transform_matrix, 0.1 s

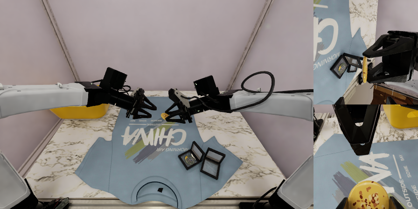R 301 -56 179, 0 91 -42, 100 -4 -7, 42. L 299 18 203, 1 -89 -45, 2 -45 89, 44. Camera -85 -1 561, 77 -1 -64, 0 -100 1
right matrix: 0.082 0.997 0.002 0.301 0.420 -0.037 0.907 -0.056 0.904 -0.073 -0.422 0.179; gripper: 0.042
left matrix: 1.000 0.023 0.011 0.299 0.020 -0.454 -0.891 0.018 -0.015 0.891 -0.454 0.203; gripper: 0.044

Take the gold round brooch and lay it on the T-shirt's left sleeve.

right matrix: 0.019 1.000 -0.014 0.301 0.371 0.006 0.929 -0.053 0.929 -0.023 -0.370 0.191; gripper: 0.038
left matrix: 1.000 0.026 0.003 0.297 0.014 -0.445 -0.896 0.020 -0.021 0.895 -0.445 0.209
